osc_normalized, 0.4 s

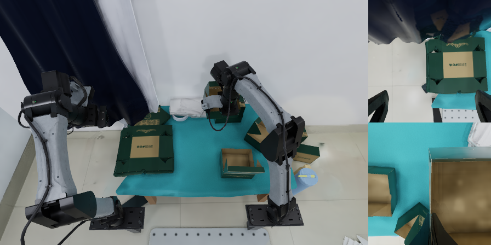R 364 -133 206, 7 0 -100, 99 7 7, 2. L 276 356 318, 45 -2 -89, 0 -100 2, 98. Camera -131 30 903, 55 1 -84, -2 -100 -2

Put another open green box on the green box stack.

[0.218, -0.190, -0.005, -0.005, -0.057, -0.046, 0.99, 0.000, 0.000, 0.000, 0.000, 0.000, 0.000, -1.00]
